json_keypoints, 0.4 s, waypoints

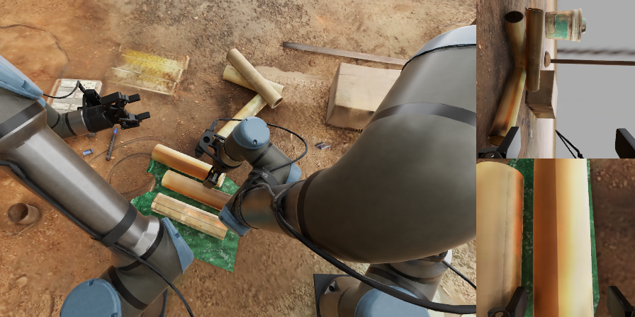R 377 104 50, 5 42 -90, 93 -34 -11, 76. L 549 311 172, 34 -94 0, 0 0 100, 87. Camera 72 -4 825, 42 2 -91, 2 -100 -2
{"right": {"points": [370.4, 53.6, 158.6, 332.0, 120.8, 55.2, 421.5, 87.7, 44.9]}, "left": {"points": [507.7, 423.3, 172.8, 548.8, 310.3, 226.0, 549.0, 310.8, 118.8]}}

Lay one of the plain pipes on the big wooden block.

{"right": {"points": [371.6, 50.1, 166.3, 332.3, 117.4, 63.1, 422.0, 84.2, 52.2]}, "left": {"points": [507.7, 423.2, 172.7, 548.8, 310.3, 226.1, 549.0, 310.7, 118.8]}}
